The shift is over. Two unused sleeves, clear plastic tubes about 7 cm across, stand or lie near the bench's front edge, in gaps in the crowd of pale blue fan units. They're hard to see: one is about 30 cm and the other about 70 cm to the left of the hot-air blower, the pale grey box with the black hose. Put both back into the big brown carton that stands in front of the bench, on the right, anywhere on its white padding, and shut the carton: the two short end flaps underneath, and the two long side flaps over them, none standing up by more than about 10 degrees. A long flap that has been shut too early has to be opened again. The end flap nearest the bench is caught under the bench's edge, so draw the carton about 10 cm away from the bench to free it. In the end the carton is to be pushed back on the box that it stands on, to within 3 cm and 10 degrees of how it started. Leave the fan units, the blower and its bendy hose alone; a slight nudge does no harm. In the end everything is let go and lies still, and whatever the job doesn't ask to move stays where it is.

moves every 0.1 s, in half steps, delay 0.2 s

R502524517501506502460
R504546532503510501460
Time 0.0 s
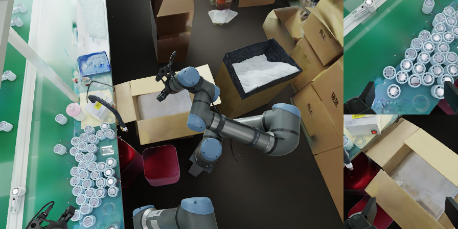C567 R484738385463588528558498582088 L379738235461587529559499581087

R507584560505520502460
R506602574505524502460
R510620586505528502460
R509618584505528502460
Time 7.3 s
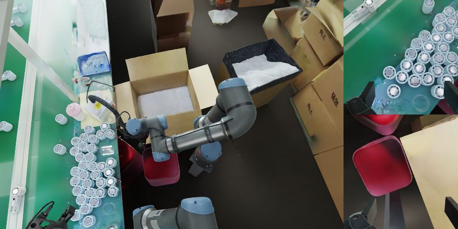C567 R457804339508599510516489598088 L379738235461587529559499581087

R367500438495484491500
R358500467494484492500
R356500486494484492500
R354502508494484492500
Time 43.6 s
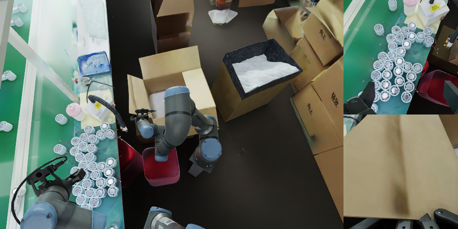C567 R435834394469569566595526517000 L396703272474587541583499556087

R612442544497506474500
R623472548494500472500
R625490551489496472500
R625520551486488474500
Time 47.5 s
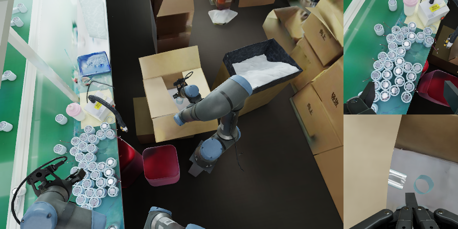C567 R506834433474587541585500552000 L396703272474587541583499556087

R599496608505458513500
R601494607505458513500
R598494606506458515500
R600494605506458515500
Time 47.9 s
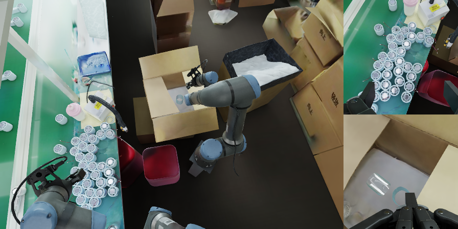C567 R524833453456583535568505573000 L396703272474587541583499556087

R598496606506458515500
R600496605505458513500
R600496605505458513500
R589500611505460513500
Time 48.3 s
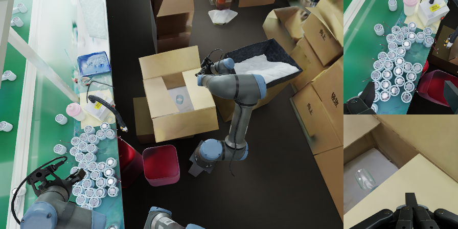C567 R542831472441577524545508589000 L396703272474587541583499556087

R578504617505464513500
R549512617506472511500
R526518613504478507500
R498526610503486505500
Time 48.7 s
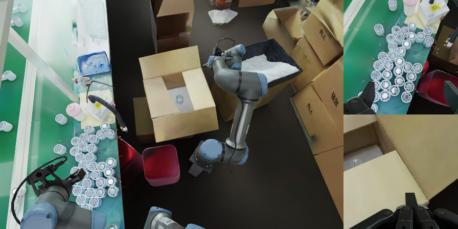C567 R558831493430571509521508598000 L396703272474587541583499556087

R487528611504490503500
R476532608504494503500
R476532608503492501500
R471530602501494502500
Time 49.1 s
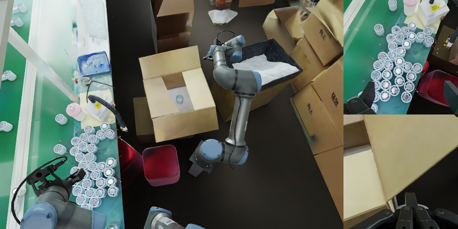C567 R560835516427568503509505599000 L396703272474587541583499556087

R468528597501494502500
R452522558
R441514525501496502500
R432508491
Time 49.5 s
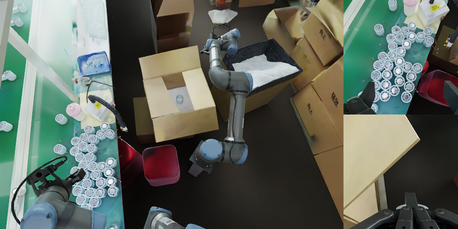C567 R555839533427568502506504600000 L396703272474587541583499556087

R434496490
R450476475
R464458467
R489438454
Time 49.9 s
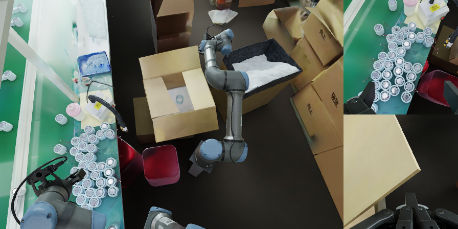C567 R543842534426567500504504600000 L396703272474587541583499556087

R499430451497500499500
R512426433489498497500
R514426420480496497500
R519436397473494496500
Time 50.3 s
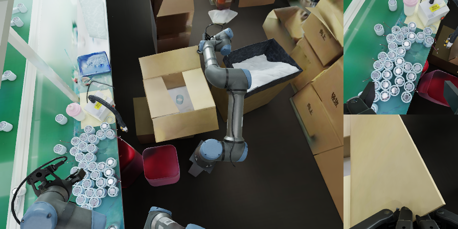C567 R540833527426567500504505600000 L396703272474587541583499556087

R521442387469494496500
R524464376478496496500
R523478374487498498500
R522508372
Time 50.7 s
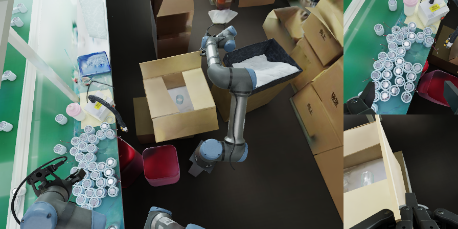C567 R543821507428568485501522598000 L396703272474587541583499556087

R523524377
R519554388
R515568397
R509572423
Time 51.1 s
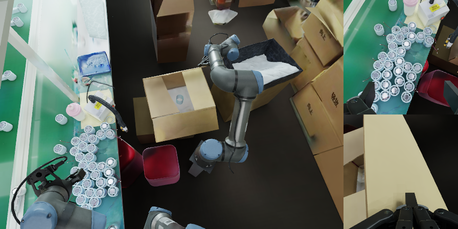C567 R547823484429568483501526597000 L396703272474587541583499556087

R505564445
R502554470
R500554475
R500552479
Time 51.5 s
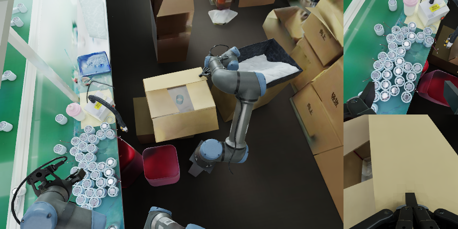C567 R549835471429568483501525597000 L396703272474587541583499556087

R500552479
R500534487
R501516493
hold
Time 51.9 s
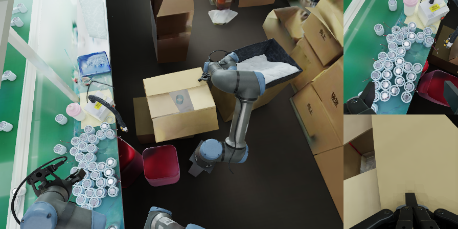C567 R548843467429568483501525597000 L396703272474587541583499556087

hold
R516476492
R529448482
R553436447503498501500
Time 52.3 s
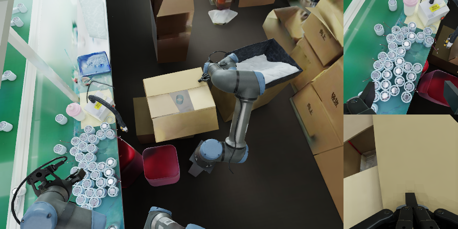C567 R548844467429568483501525597000 L396703272474587541583499556087

R566446415504494500500
R574476383507492501500
R571498374508492502500
R569514366511492503500
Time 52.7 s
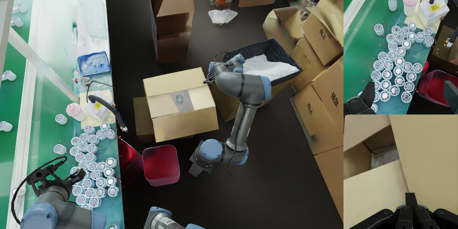C567 R558835455429568482499524597000 L396703272474587541583499556087

R570514367510492502500
R568514368510492502500
R568514368508492502500
R568518368510490502500
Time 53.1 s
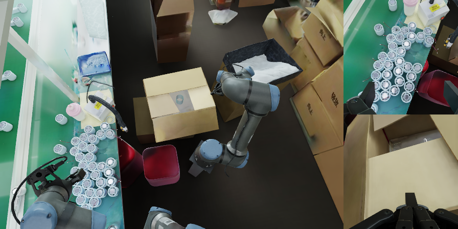C567 R571837431429568482493519598000 L396703272474587541583499556087

R571520369510490502500
R559546386508492502500
R547568407506496503500
R526598443
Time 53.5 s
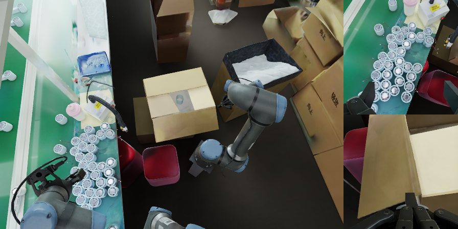C567 R582841410429568482488514598000 L396703272474587541583499556087

R515610465
R506618486
R505620488
R484596488
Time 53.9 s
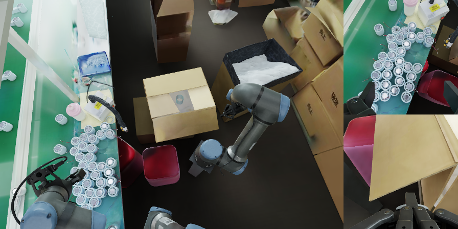C567 R588856397429568483486511598000 L396703272474587541583499556087

R467572486
R444532485
R437512484
R437488479
